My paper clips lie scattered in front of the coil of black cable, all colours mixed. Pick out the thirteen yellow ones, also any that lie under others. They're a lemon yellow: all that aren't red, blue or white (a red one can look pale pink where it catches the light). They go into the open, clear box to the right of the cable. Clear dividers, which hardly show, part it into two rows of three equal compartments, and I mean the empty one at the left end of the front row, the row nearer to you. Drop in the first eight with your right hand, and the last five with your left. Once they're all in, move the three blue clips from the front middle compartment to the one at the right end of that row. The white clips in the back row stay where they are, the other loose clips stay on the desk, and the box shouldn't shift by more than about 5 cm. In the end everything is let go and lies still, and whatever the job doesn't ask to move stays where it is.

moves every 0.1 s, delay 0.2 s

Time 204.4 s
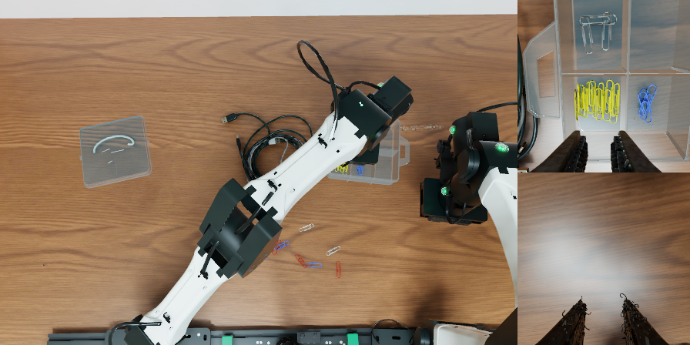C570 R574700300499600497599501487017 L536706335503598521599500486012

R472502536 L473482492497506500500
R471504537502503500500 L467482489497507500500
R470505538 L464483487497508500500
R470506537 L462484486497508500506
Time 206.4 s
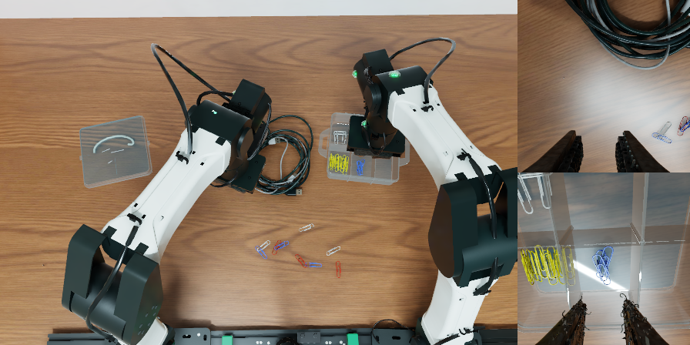C570 R547708334500600498599500486017 L481696317500600505592502461017

L488504492497505499500
L493503493498504499500
L495503494498505499500
L494504494497505499500
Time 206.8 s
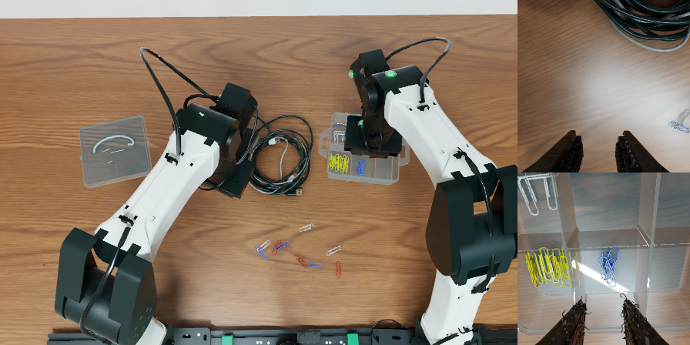C570 R546709334500600498599500486017 L477697315499600503590502457017

L492505494497505499500
L492506493497505500500
L494505493497505499500
L497503495498504499500
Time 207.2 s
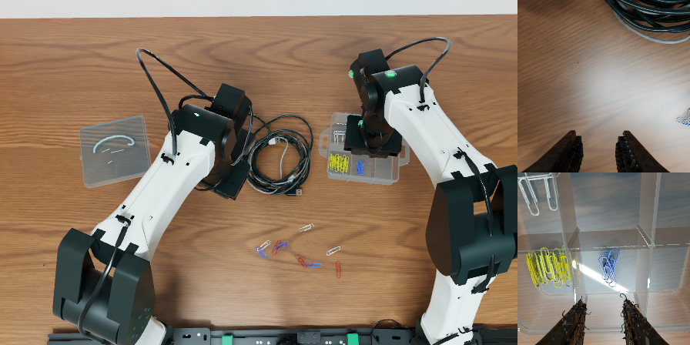C570 R546709335500600498599500486017 L475698315498600502589502455017

L498502496498503499500
L500501496
L500501496
L500501496
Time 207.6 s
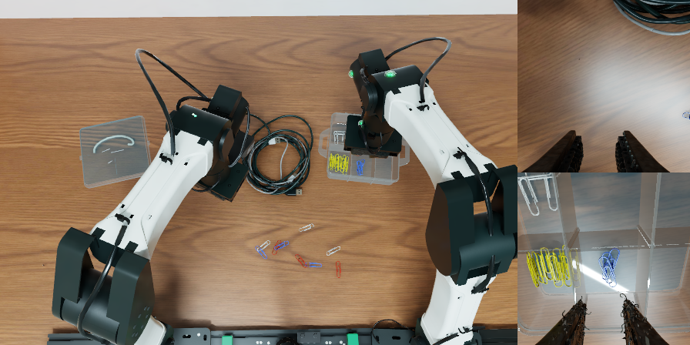C570 R546709335500600498599500486017 L474699314498600500588502452017

L499501496
L499501497
L500501498
L500500498
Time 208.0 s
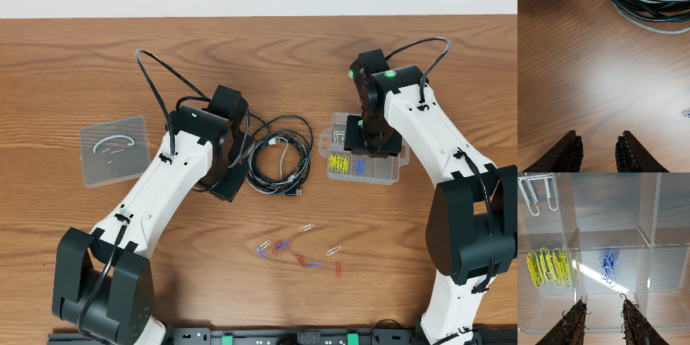C570 R546709335500600498599500486017 L474699314499600500587501451017

hold
hold
hold
hold
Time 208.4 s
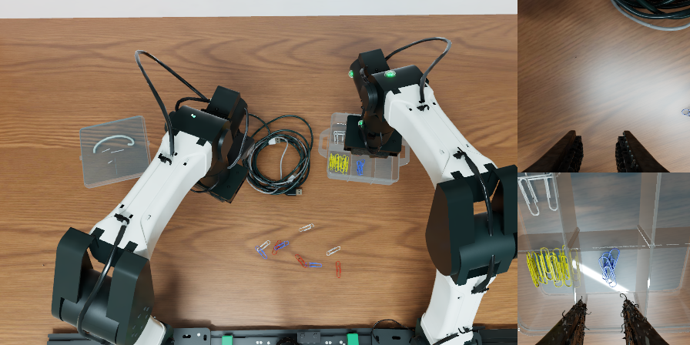C570 R546709335500600498599500486017 L474699314499600499587500451017

hold
R502503494
R504506487
R505510484499500500500
R505509482497500500500
R504508489
R503512491
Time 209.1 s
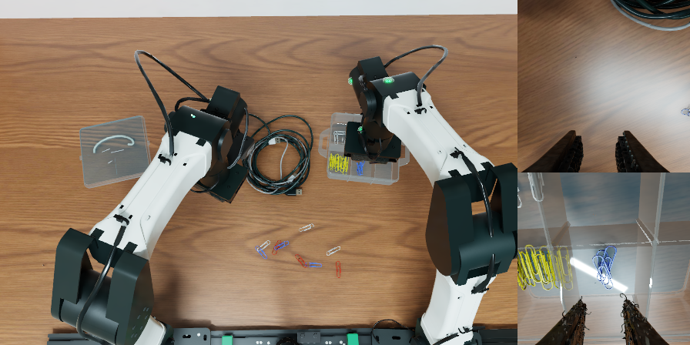C570 R546713332500600496599499486017 L474699314499600499587500451017

R503516491
R503515491
R503513492
R503513492
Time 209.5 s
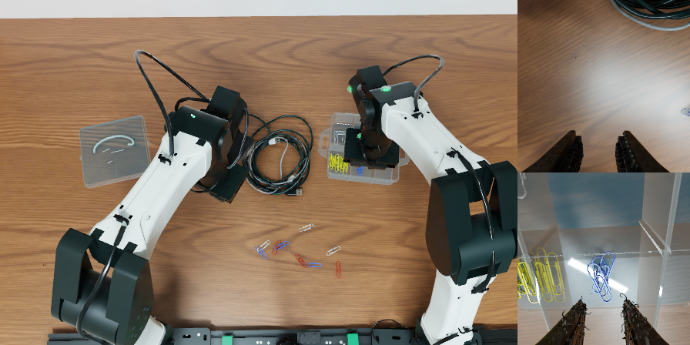C570 R547717331500600497599499486017 L474699314499600499587500451017

R503513492
R502514492
R502513491
R503514492497500500500
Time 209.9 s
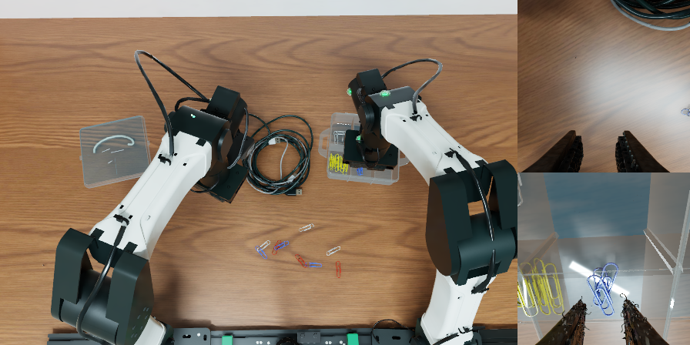C570 R547719332500600499599500486017 L474699314499600499587500451017

R502514494498500500500
R502514493
R503513492
R503511490
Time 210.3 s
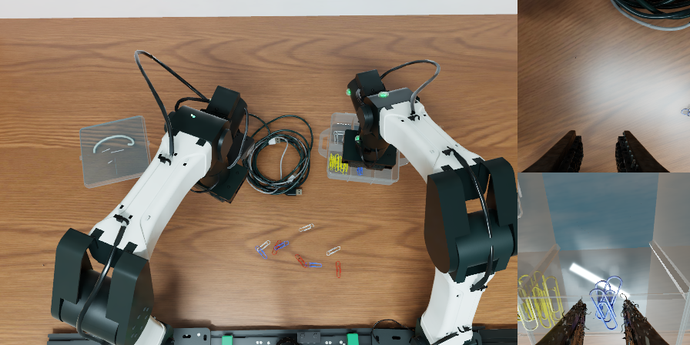C570 R546721333499600500599501486017 L474699314499600499587500451017

R503509491
R503508491
R503508491
R503508491
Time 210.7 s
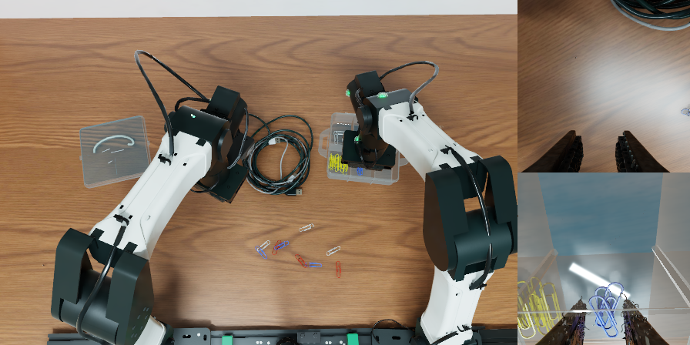C570 R546722333499600500599501486017 L474699314499600499587500451017

R502506492
R502504496
R501502497
R501502497
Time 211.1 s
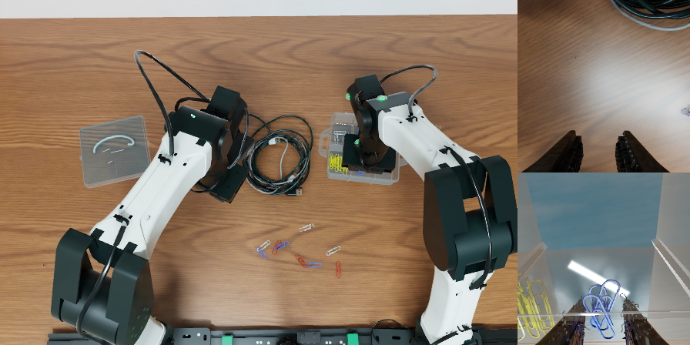C570 R547724332500600498599500486017 L474699314499600499587500451017

R502502497
R502502497
R502502497
R502502497500500500482
R502502497500500500482
R502502496499500499494
R502502496499499499494
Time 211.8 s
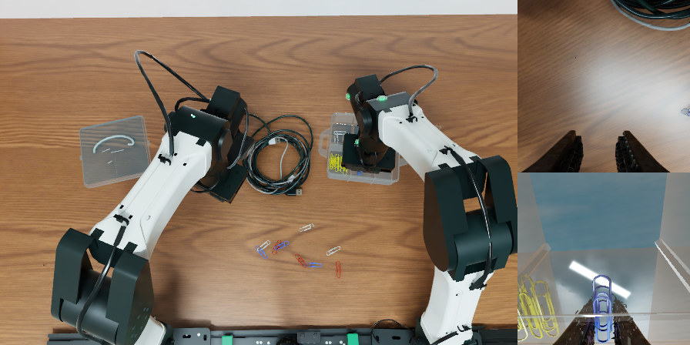C570 R546724332499600499599501486006 L474699314499600499587500451017

R502502496499500499494
R501493502501500500494
R499484508503500500494
R499476508503500500494
R499468509504500501494
R498461513506500501494
R498456515507500501494
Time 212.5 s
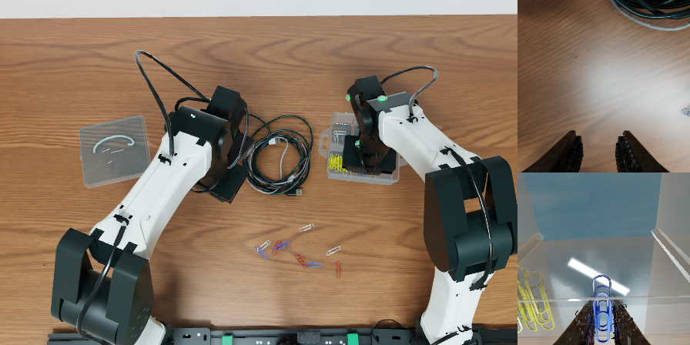C570 R547723331499600497599500486007 L474699314499600499587500451017

R498455513507499501494
R498455512507499501494
R498463510507499501494
R499470510507499501494
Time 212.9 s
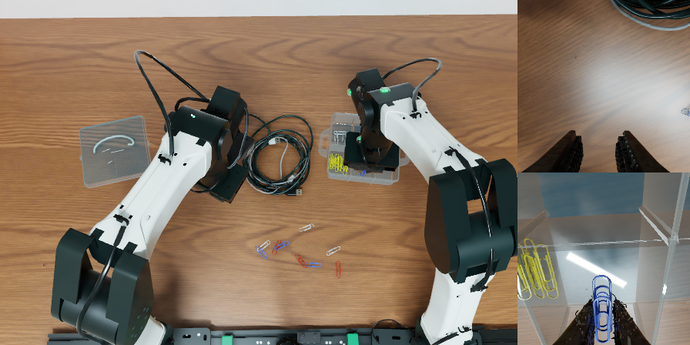C570 R547718329500600493599499485007 L474699314499600499587500451017

R499474511507500501494
R499475512508500502494
R498475513508500502494
R498476513508499502494
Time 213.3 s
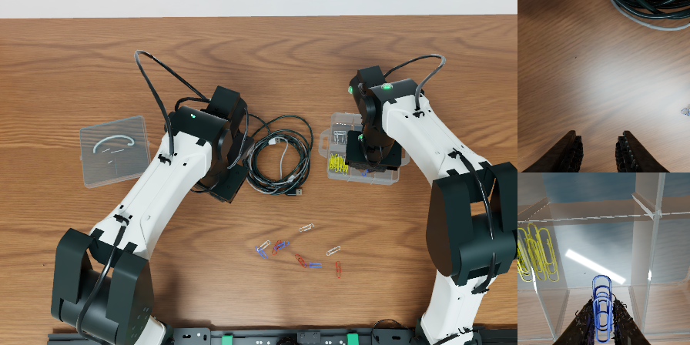C570 R547715328501600491599498486007 L474699314499600499587500451017

R497476513508499502494
R497476513508499502494
R498479511507499501494
R499487506505499501494
R500496502
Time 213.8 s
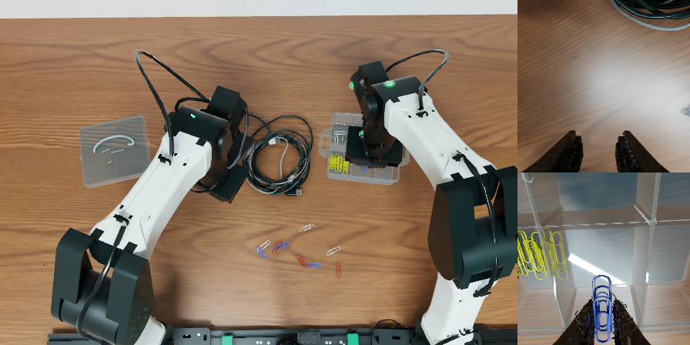C570 R547711330500600496599500486007 L474699314499600499587500451017

hold
R500502499
R501502499
R501502499
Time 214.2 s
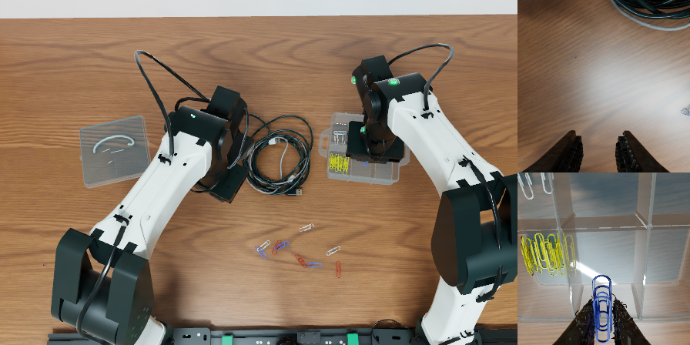C570 R546708332499600499599501487007 L474699314499600499587500451017

R501502499
R501502499
R501502498
R500502499
R500502499
R501502499
R501502499
R500502499
R500502499
R501502499
R501501499
R501501499
R510500498499501499494
R519499498
R531499498499500500494
R538500496498500500494
R528498496
R517501496
R511506495
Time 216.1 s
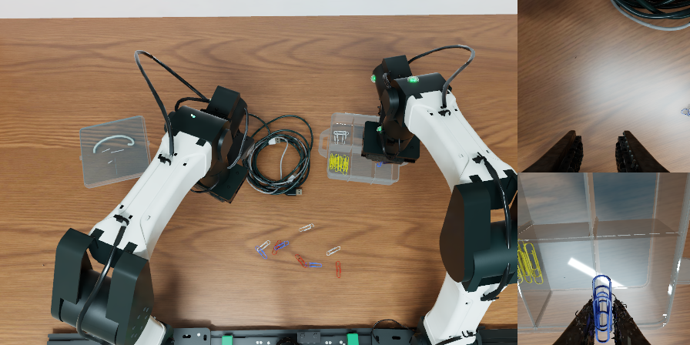C570 R555710331499600497599500485007 L474699314499600499587500451017

R508511495
R506512499
R503510500
R503509500
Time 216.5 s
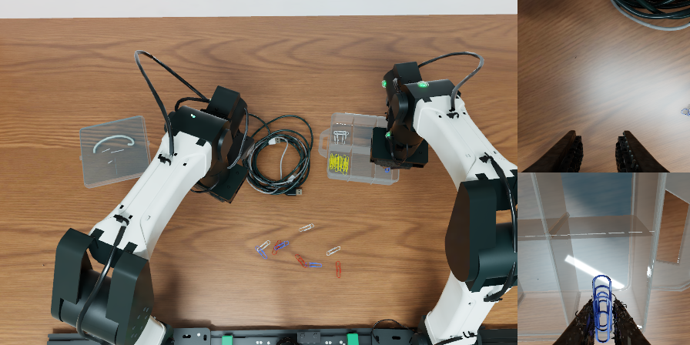C570 R558713329500600495599500486007 L474699314499600499587500451017

R503508500
R503509501
R503510502501501500494
R503512501
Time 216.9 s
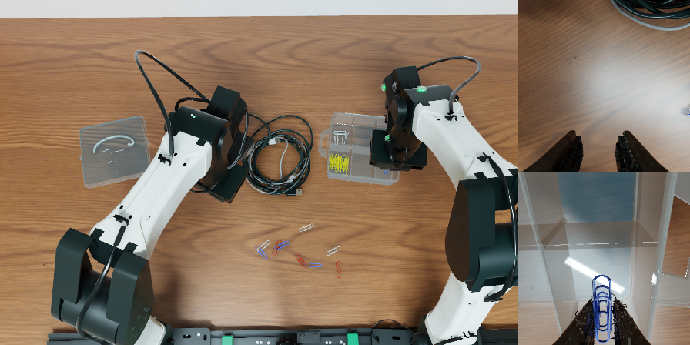C570 R559715330499600496599500487007 L474699314499600499587500451017

R503511499
R503510499
R503509499499501500514
R503509498499501500506
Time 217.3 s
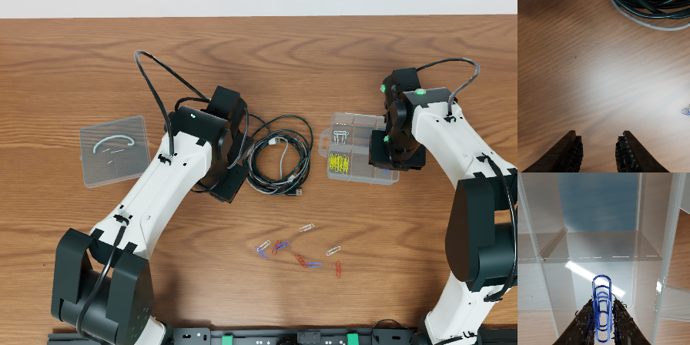C570 R558717331499600499599501487007 L474699314499600499587500451017

R503508497
R503507498
R503506499
R503506499
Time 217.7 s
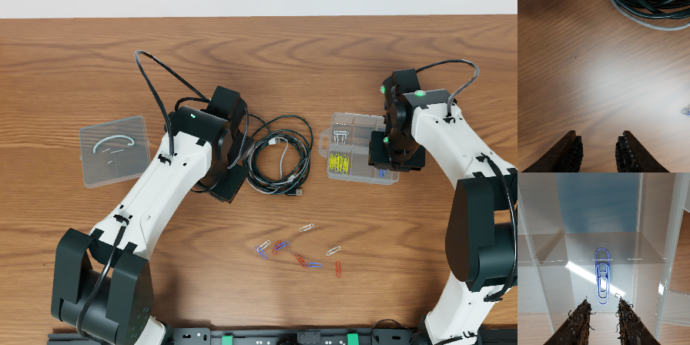C570 R559717330499600499599501487012 L474699314499600499587500451017

R503506499
R502505499
R501504499
R500503499
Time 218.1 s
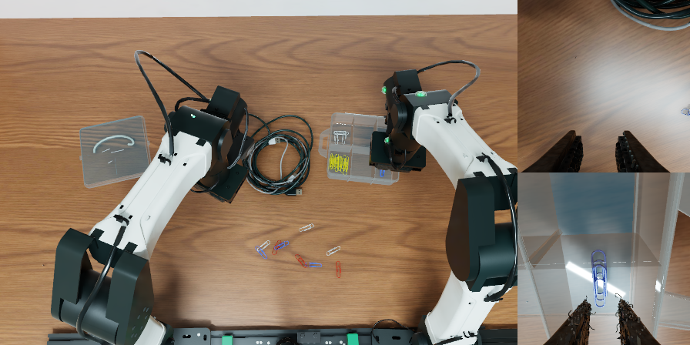C570 R559718330499600499599501486012 L474699314499600499587500451017

hold
hold
hold
hold
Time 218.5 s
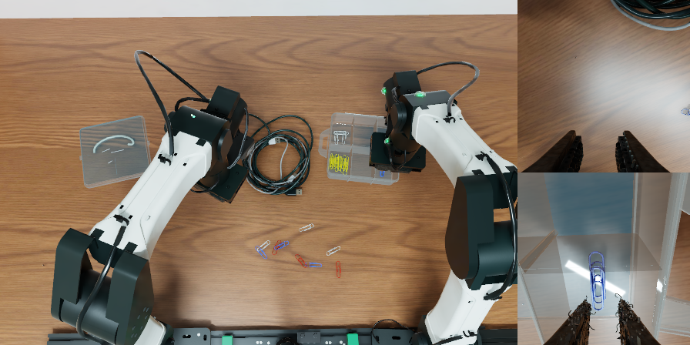C570 R559719330499600498599500486012 L474699314499600499587500451017

R500494506502500500500
R499488512504500501500
R500475514504500501500
R500463516504500501500
R499458516505500501500
R498459514506499501500
R498462503505499501500
R500462495505499501500
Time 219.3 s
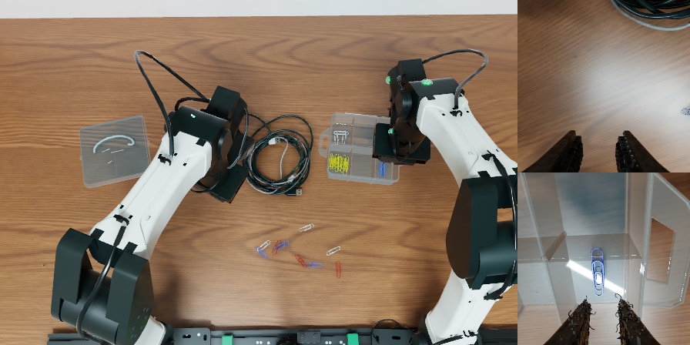C570 R560713332499600498599500485012 L474699314499600499587500451017

R501459485506499501500
R502456477507499501500
R503464473505499501500
R504473469503499500517
